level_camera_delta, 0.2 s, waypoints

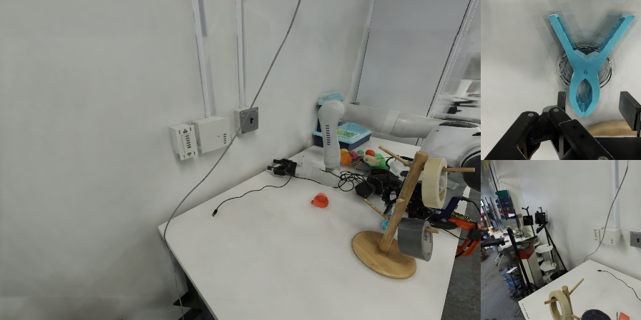R 519 516 520, -16 99 4, 42 10 -90, 58. Camera 560, -2 45 89, 100 5 0

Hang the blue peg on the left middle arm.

R491522502501501501501
